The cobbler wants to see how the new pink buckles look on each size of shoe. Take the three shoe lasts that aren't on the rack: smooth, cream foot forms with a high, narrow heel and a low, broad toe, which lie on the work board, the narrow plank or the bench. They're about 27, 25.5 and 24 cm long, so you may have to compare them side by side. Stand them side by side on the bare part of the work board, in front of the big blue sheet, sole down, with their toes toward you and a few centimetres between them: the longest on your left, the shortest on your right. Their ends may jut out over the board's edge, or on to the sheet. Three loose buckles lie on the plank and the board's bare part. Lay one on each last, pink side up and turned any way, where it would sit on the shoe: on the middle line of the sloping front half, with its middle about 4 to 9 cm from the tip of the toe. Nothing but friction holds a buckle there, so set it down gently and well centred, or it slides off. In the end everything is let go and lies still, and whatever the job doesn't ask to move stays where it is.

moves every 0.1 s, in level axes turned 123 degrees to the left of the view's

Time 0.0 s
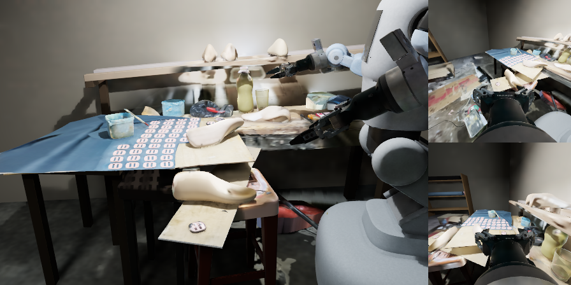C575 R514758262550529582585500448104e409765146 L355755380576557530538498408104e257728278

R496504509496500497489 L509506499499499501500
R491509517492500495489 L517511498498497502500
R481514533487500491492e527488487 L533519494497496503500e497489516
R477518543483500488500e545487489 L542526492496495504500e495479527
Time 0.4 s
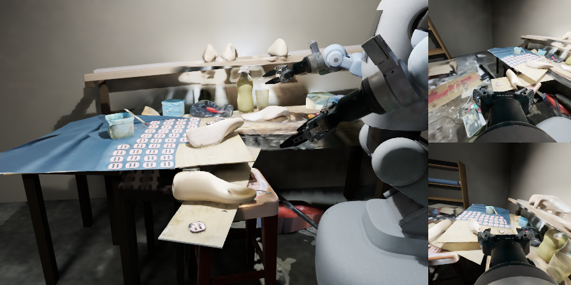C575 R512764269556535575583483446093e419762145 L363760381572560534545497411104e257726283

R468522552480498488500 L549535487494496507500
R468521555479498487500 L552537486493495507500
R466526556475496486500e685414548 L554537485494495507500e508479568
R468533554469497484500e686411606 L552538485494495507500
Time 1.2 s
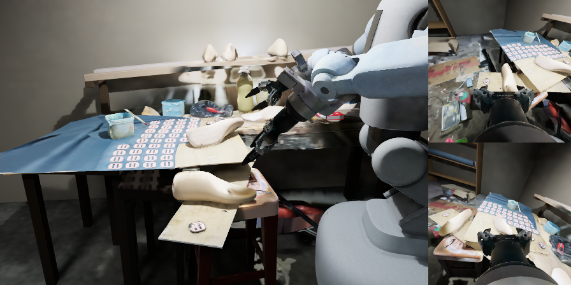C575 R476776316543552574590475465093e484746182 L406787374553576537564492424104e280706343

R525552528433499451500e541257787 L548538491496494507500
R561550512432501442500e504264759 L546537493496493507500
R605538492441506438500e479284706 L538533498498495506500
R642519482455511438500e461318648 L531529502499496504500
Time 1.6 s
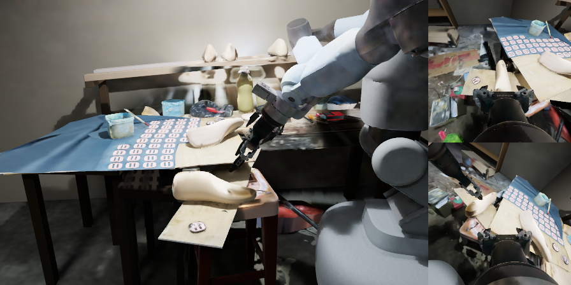C575 R459797327542573553588453496093e497714235 L423801372543582537571494430104e312698365

R643490484473512449500e456367590 L518523506499497502500
R594472496491509470500e467425540 L510517507
R530484502500503491500 L503509506
L501503502
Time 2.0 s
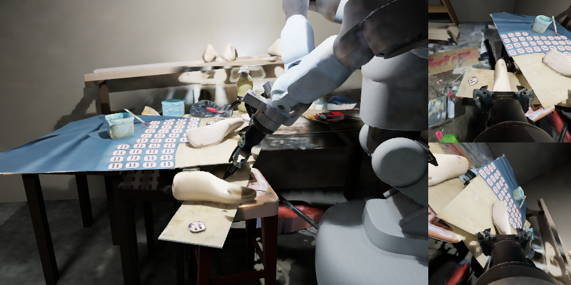C575 R489792324570560537566425498093e486684255 L427807374542583538573495431104e321699368

hold
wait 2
R507506502
R514511505501500502500
R524519508
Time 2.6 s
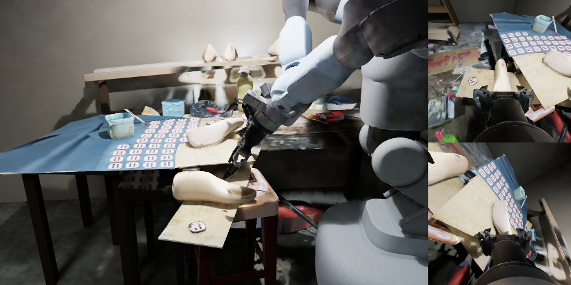C575 R492795326569561539567426498093e487686254 L427807374542583538573495431104e321699368

R529523511
R527522510
R523517509
R516512507
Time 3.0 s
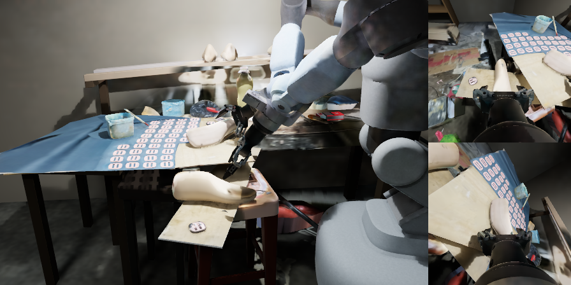C575 R501803330569561538567426497093e488690254 L427807374542583538573495431104e321699368

R511509505
R505505503
R502502501
hold
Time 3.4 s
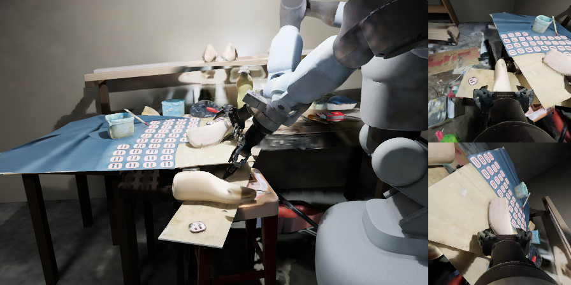C575 R503805331569561538567426497093e488691254 L427807374542583538573495431104e321699368

hold
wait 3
R500500499500500501460
R500500499500500501460
R501499500500500500460
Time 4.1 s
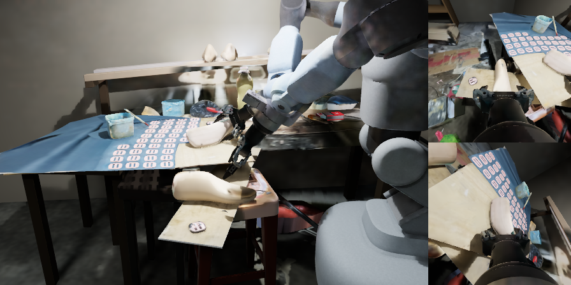C575 R503805331569562538568427498079e488692254 L427807374542583538573495431104e321699368

R502498500500500499460
R502498500500500499460
R501498501501500500460
R500488501
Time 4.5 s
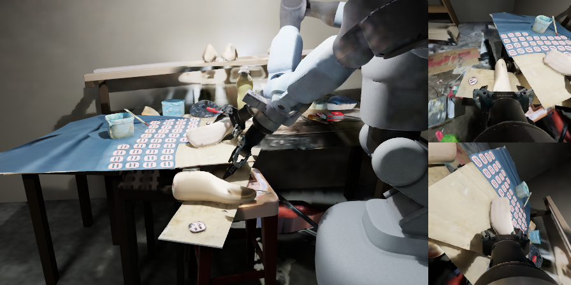C575 R503805331569562538568426498079e489691254 L427807374542583538573495431104e321699368

R500478501
R496470507502502507490
R490470512503505514490
R487476516504508520490
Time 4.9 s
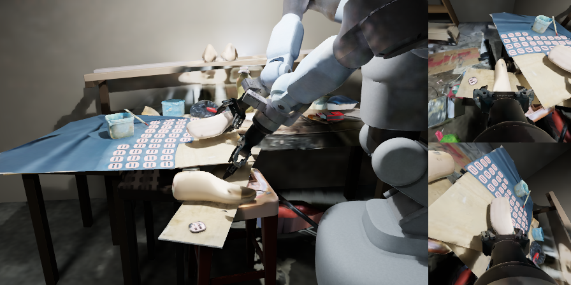C575 R500797331561572534578438493079e490683248 L427807374542583538573495431104e321699368

R484486519505509524490
R485491519505510526490
R485492519506510527490e505492484
R485492520508510527490e505494485
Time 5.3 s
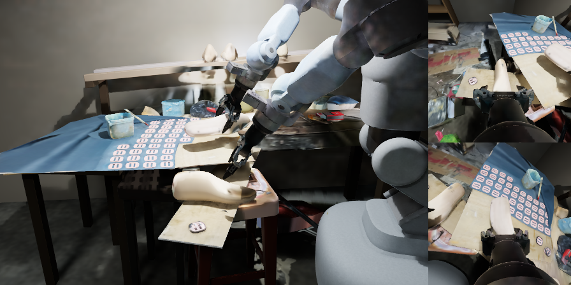C575 R491796337532589532594473479079e493681240 L427807374542583538573495431104e321699368

R487492521508511526490
R487494520509511527490
R485495520510511527490
R484496518510511527490
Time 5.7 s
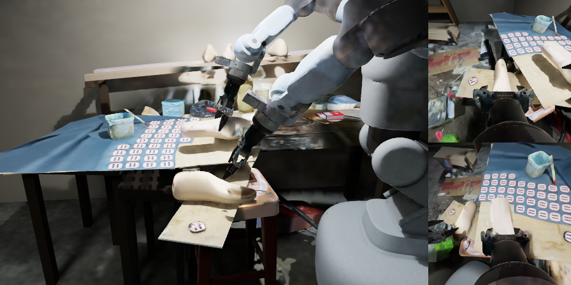C575 R484795343502592540592514463079e497686233 L427807374542583538573495431104e321699368

R483495519512510527490e509518483
R482495519513510526490e509522481
R484495518513511525490
R482495518515511526490
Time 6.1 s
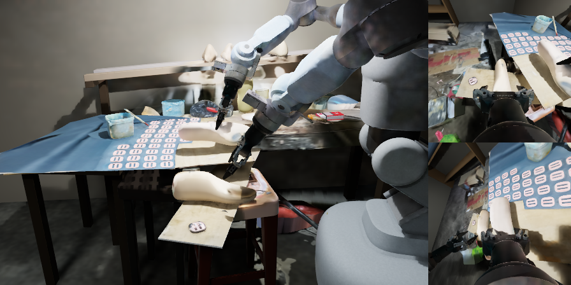C575 R477795350477579556573553457079e500696225 L427807374542583538573495431104e321699368

R481494519516511526490
R482495517516510525490
R481495517516510523490e501547481
R484498516515509520490e498549484
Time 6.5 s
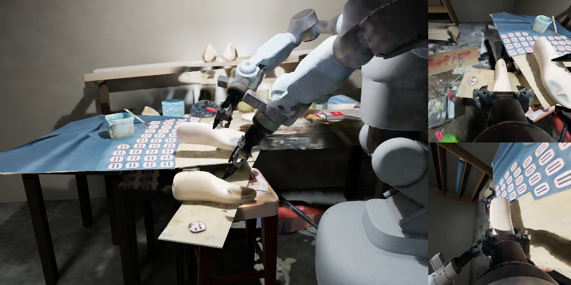C575 R470795356464555575545581462079e502711218 L427807374542583538573495431104e321699368

R485500514514508519490
R491505510508505511490
R497509506504502505490
R499500506503501502490e497514499
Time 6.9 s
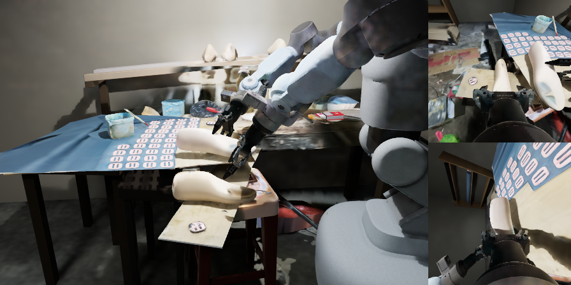C575 R468800358462544581532589467079e500722216 L427807374542583538573495431104e321699368

R499495505e498510497
R498490505
R497489505
R497491504
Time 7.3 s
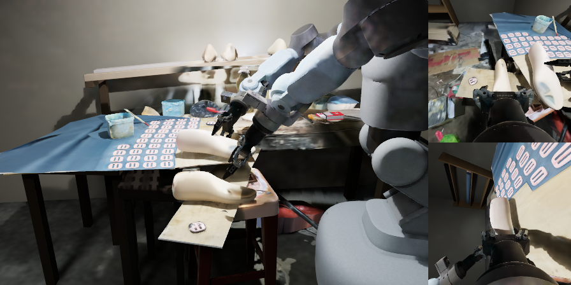C575 R468800358462544582531589467079e500724216 L427807374542583538573495431104e321699368

R497491504
R498493503
R499496502
R500497501
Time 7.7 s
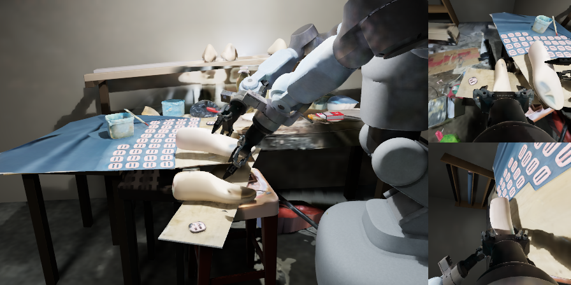C575 R467798358462542582531590468079e500724216 L427807374542583538573495431104e322699368

hold
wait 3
R503506500 L504509504
R505513499 L509517509500501500500
R504516498 L512528514
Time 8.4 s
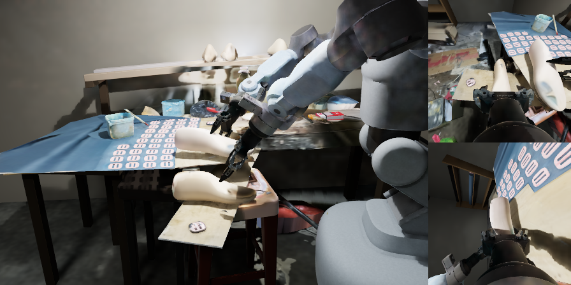C575 R469800359462541583531590469079e500725216 L431811376543582537572494431104e325701368

R500514498 L514534517
R498507499e498510498 L512533515
R498504499e498509497 L510528514
R500502499 L507520511
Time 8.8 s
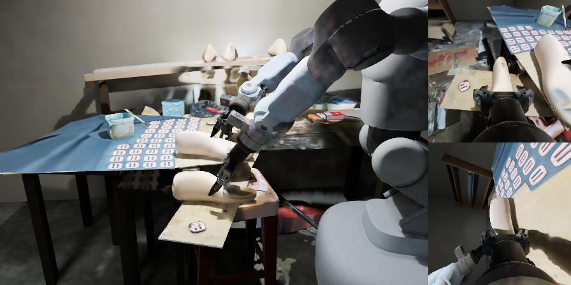C575 R468802359462542583530590469079e499728216 L436823381542583537572494430104e334705370

R500502499 L505514508
R500503498 L502506504
R500503498 L501502501
R500502499
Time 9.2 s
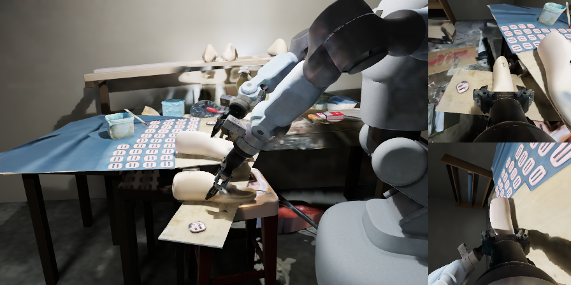C575 R469802358462542583531590469079e499728216 L437825382542583537572495431104e336707370

hold
hold
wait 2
R500500500500500500514 L499500501500501500460
R500500500500500500509 L499500501500501500460
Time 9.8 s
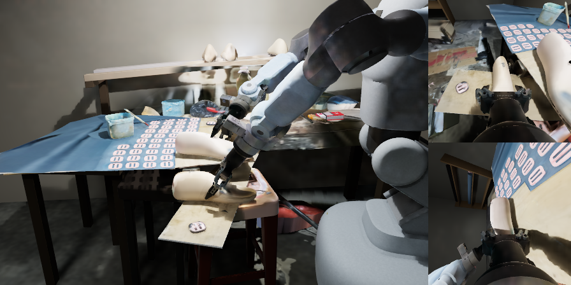C575 R469802359462542583531590469083e499728216 L437825382542583537571494430087e336707370

R500500500500500500507 L499500501500500501460
R500503499 L500500500500500501460
R500503499 L500500500500500500460
R499502499 L500500500500500500460
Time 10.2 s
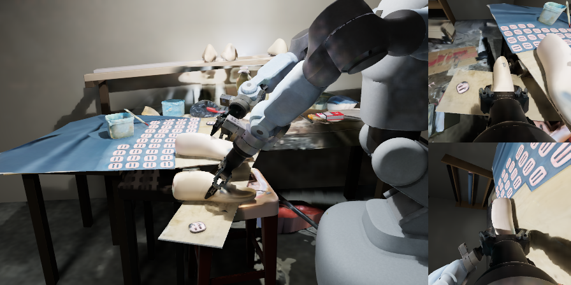C575 R469802359462542583531590469087e499728215 L437825382542583537572495430080e336707370

R499502499
R502501493 L500489500
R505499488 L500478500
R509493480 L502459501
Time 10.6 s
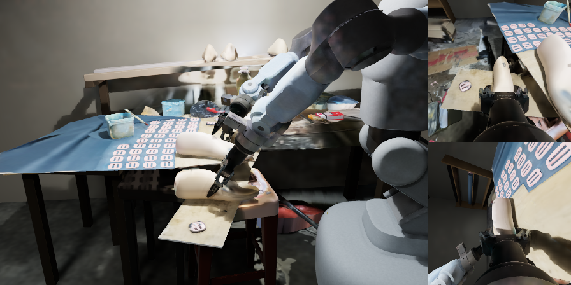C575 R470801356462541583530590469087e499727212 L434821382540584536572496430080e334704370

R511489475 L506444503
R514487468499497495500 L512434501502500497490
R515487464499495492500e501486465 L515431499502500497490
R519488459500489481500e501482465 L523435490501501497490
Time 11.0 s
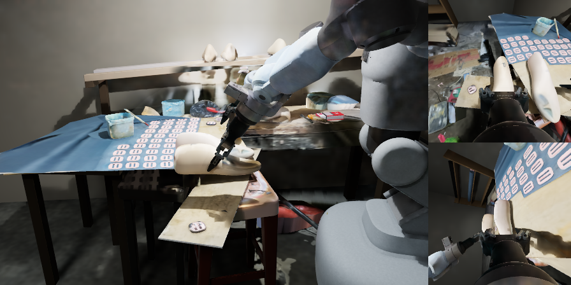C575 R476796342461546580542586471087e500721200 L436800381539584537572496431080e329696369

R520492456500484471500 L530439486502500496490
R521492457500480467500 L541450477502500496490
R519495458500478466500 L548460471502499497490
R521496458499477467500 L550467468502500497490
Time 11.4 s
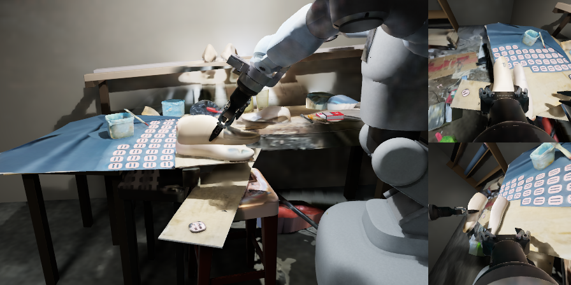C575 R485793325466564569583554491087e500711189 L450784370540583538573496432080e340690369

R520496457498475468500 L551468470502499497490
R521495459498473470500 L550472470502498497490
R521496458497472471500 L553475468502499497490e553501492
R522497458496471473500 L551489467501499497490e554509489
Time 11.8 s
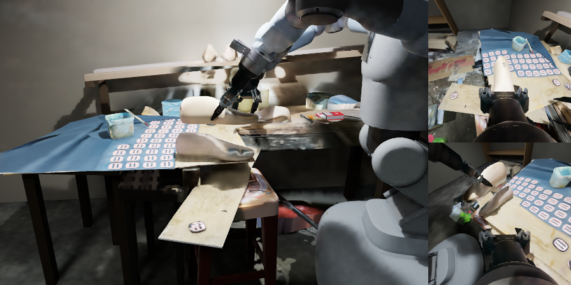C575 R493791307472580553595513529087e499702182 L469776357541581541574496433080e362689366

R521496458496469474500 L551502466500498497490
R522495458495468476500 L546516469
R522495458494467478500 L543523472501498498490
R523495459494466479500 L535529479501498498490
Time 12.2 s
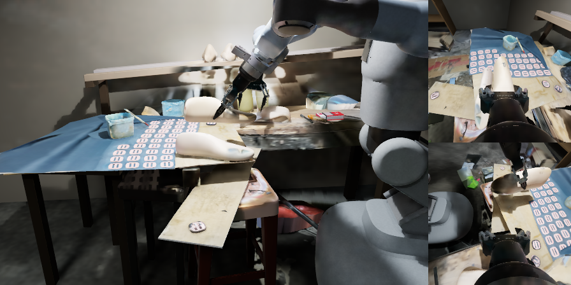C575 R502790290481592535569487572087e497694179 L486784344542581542576495435080e383695359

R522496458493465481500 L528533482e532530484
R521496458492464484500 L517534492e519530490
R521496458491464485500 L509533496
R523496458490463487500e498501494 L505525500
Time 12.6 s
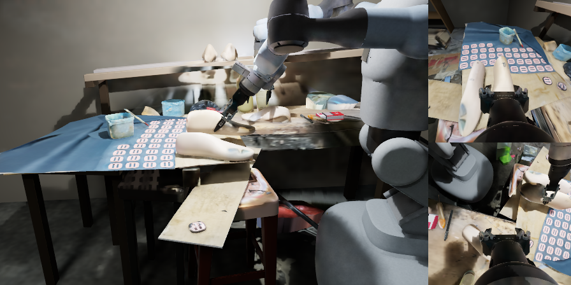C575 R511788272491599514517487598087e495690177 L492798340542581542576495435080e391705355

R521496459489463489500e498503495 L502518501
R521497460488464491500 L503507502
R520497460488464493500 L503500502
R518503465489469495500 L504496501
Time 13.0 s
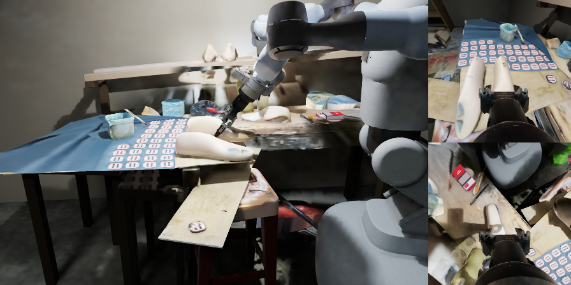C575 R520786255501600495463505593087e495690175 L492802340541581542576495435080e391707354

R515508470491475496500 L504496500
R507515482495487498500 L504496500
R500519492498497500500e501496503 L503496501
R498513496e501494504 L502497501
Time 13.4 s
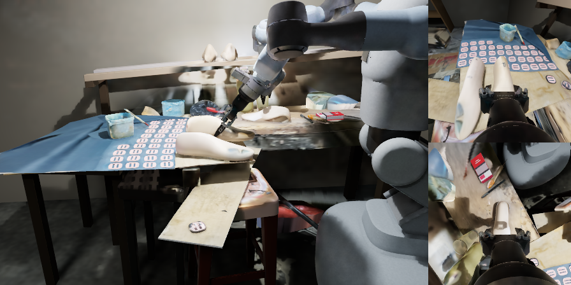C575 R523791249505599489448512584087e495690175 L492802340542580542576495435080e391707354

R500504497 L502497500
L501498500
hold
hold
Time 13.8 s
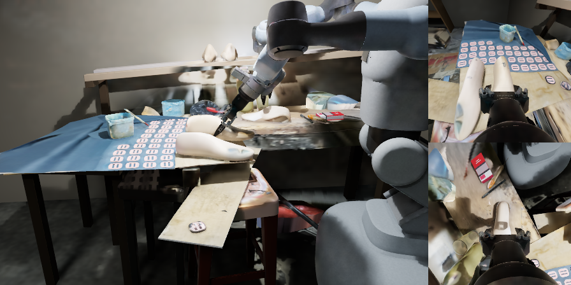C575 R523791249506599489448513584087e495689175 L492801340542580543576494435080e391707354

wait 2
Re499486505
Re498472511
R502498500e497466515
R502498499e496465517
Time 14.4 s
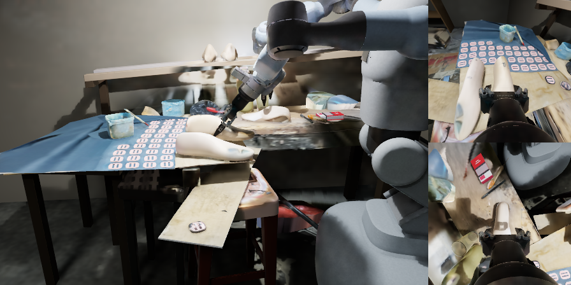C575 R522793248505599488448513584087e494681179 L492801340542580543576494435080e391707354

R503497500e494462519
R504495501e492460522
R504496499e490459524
R504496498e489459527
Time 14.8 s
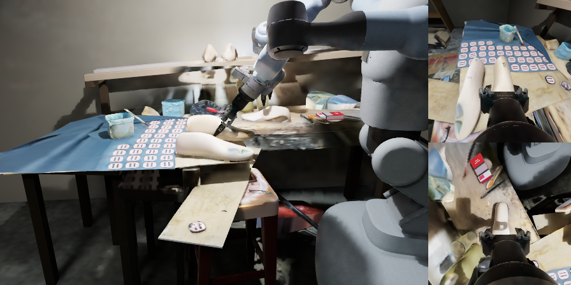C575 R522792250505599489447512584087e493671185 L492801340542580543576494435080e391707354

R504496497e490467522
R504497496
R502499498
R502499500
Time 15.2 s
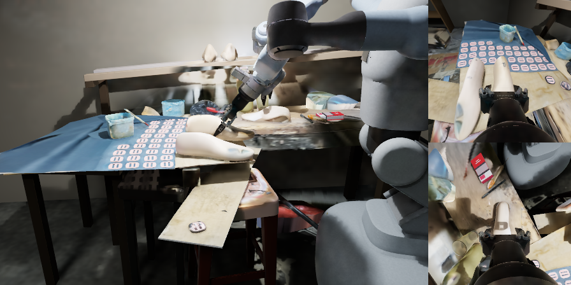C575 R523792249505599489448513584087e491665189 L492801340542580543576494435080e391707354

R501498500
hold
hold
hold
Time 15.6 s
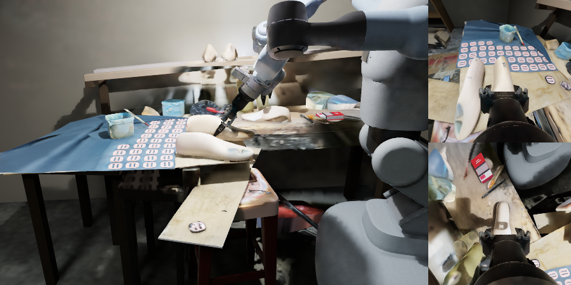C575 R523792249506599489448513585087e490664190 L492801340542580543576494435080e391707354

hold
hold
hold
R500510498500500500516 L503505500
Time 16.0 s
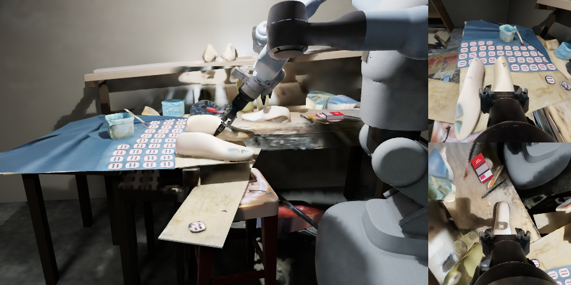C575 R523792249506599489448513584089e491664191 L493801340542580543576494435080e392708354

R501519496500500500516 L505510500501499500490
R500531494500501500512 L504513499
R501537495 L501515499
R500534494e508511515 L500512501
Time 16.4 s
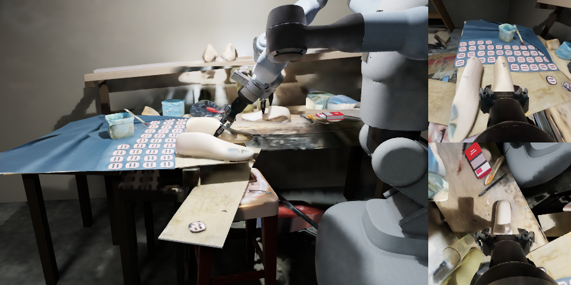C575 R523804247506599489449512585103e494669193 L495804340542579544577495436080e394710352

R501529495e506507516 L499510501
R503520496 L499507500
R501515496 L498505499
R502507498 L498503499
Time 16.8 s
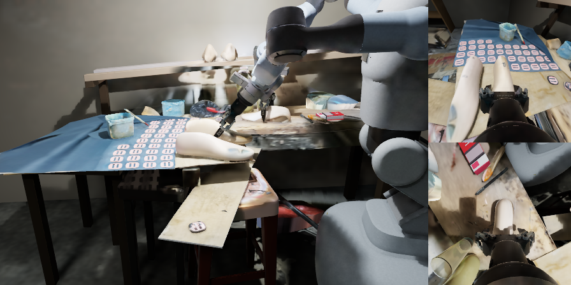C575 R524812246506599489449513585103e495671197 L495806340542579544577495436080e394710352

R501502500 L498503499
L499503500
L499503500
L499503500
L499502499
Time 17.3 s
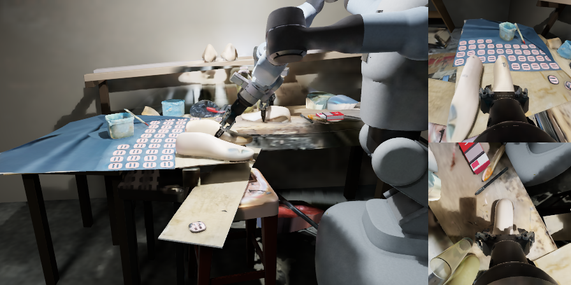C575 R524812246506599489449513585103e495671197 L494806340542580544577495436080e394711352

hold
hold
hold
R500500500500500500460 L500501500499500500517
R500500500500500500460 L500501500499500500517
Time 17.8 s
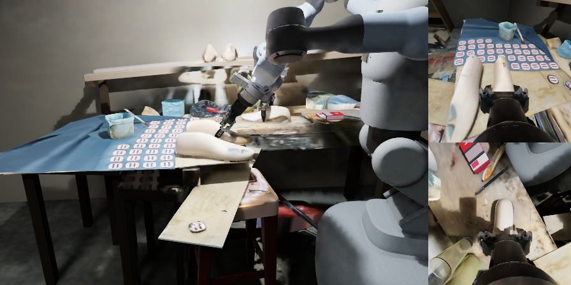C575 R524812246506599489449512585087e495672197 L495806340542580543576495436086e394711352

R500500500500500500460 L499500500500500500514
R500500499500500500460 L498501500500500500505
R500500499500500500460 L498502500
R500500499500500500460 L498502501
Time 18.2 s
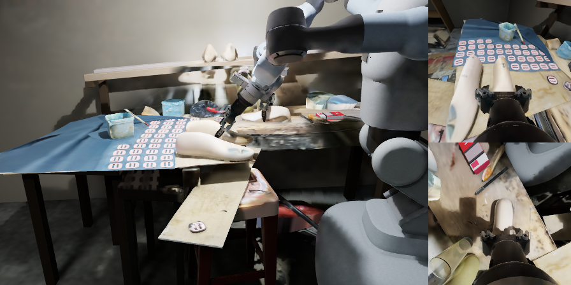C575 R524812246506599489449512585080e495671197 L495806340542580543576494436095e394710353

L499502500
R500489500 L494492495
R500477500 L490482489
R501470511500509501490 L487471484
